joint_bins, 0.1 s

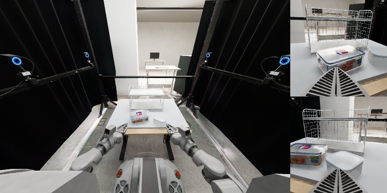R joints -112 -9 1 -131 4 -14 15, 328 -143 105, 91 33 -26, 34 -94 0, 0. L joints 112 10 -7 -130 -8 12 -20, 329 179 106, 91 -33 -25, -35 -94 0, 0. Base. Camera -123 26 621, 87 1 -49, 1 -100 0

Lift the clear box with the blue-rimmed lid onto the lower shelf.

128 128 128 128 128 128 128 0 128 128 128 128 128 128 128 0 132 128 128
